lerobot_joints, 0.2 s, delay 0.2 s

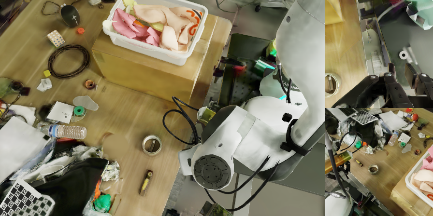R joints 52 14 8 -143 -12 131 -5, 187 298 293, -12 -42 -90, -97 24 2, 22. Camera 293 519 1033, 12 -37 -92, -95 -31 0
{"j1.pos": 52.1, "j2.pos": 13.7, "j3.pos": 8.2, "j4.pos": -142.7, "j5.pos": -12.5, "j6.pos": 130.7, "j7.pos": -4.9, "grip.pos": 26}

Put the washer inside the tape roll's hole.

{"j1.pos": 53.0, "j2.pos": 12.2, "j3.pos": 9.2, "j4.pos": -145.4, "j5.pos": -12.0, "j6.pos": 132.7, "j7.pos": -2.6, "grip.pos": 27}
